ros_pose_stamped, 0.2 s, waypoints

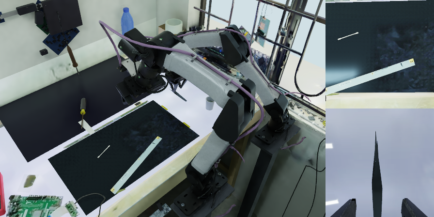R 448 -89 38, 0 1 -100, -2 -100 -1, 37. L 272 262 295, 45 1 -89, -1 -100 -1, 90. Camera -308 659 870, 56 -49 -67, -66 -75 0
right_pose: {position: {x: 0.4480, y: -0.0892, z: 0.0382}, orientation: {x: -1.000, y: 0.012, z: 0.002, w: 0.004}}
right_gripper: {position: 0.0375}
left_pose: {position: {x: 0.2715, y: 0.2618, z: 0.2950}, orientation: {x: -0.973, y: 0.005, z: -0.232, w: 0.004}}
left_gripper: {position: 0.0896}

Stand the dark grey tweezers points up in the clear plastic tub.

right_pose: {position: {x: 0.4521, y: -0.0888, z: 0.0280}, orientation: {x: -1.000, y: 0.012, z: -0.002, w: -0.001}}
right_gripper: {position: 0.0376}
